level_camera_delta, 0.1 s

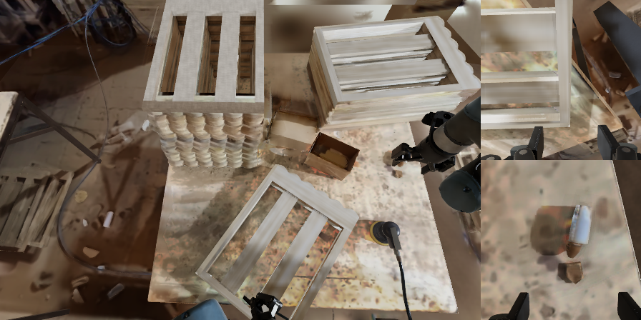R 504 765 318, -1 100 1, 95 1 -32, 82. L -14 675 -66, -40 87 29, -60 0 -80, 53. Camera 832, -2 91 41, 100 2 0

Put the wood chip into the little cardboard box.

R505499502499502500499 L501498500500500500499
